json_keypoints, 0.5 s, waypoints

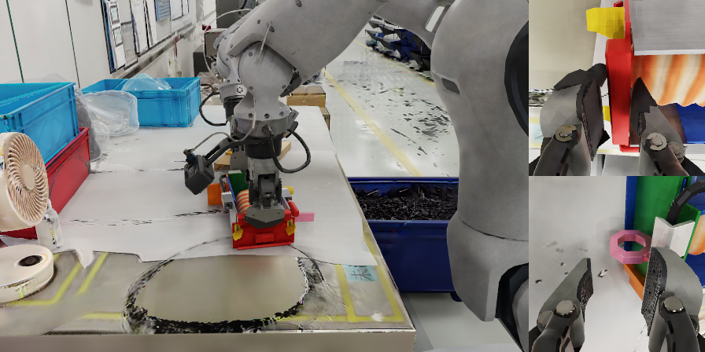R 472 -91 53, -8 47 -88, -15 86 48, 36. L 437 129 58, 0 -3 -100, 17 -99 2, 14. Camera 447 791 400, -2 -93 -38, -100 2 0
{"right": {"points": [482.0, -148.1, 157.8, 476.4, -115.6, 39.1, 468.0, -67.1, 66.0]}, "left": {"points": [437.8, 131.8, 178.0, 440.2, 112.0, 58.5, 434.4, 145.5, 57.7]}}

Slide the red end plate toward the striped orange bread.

{"right": {"points": [479.2, -136.1, 159.0, 473.6, -103.1, 40.3, 465.1, -54.4, 67.7]}, "left": {"points": [437.8, 131.9, 178.0, 439.0, 118.9, 58.3, 435.7, 138.6, 57.8]}}
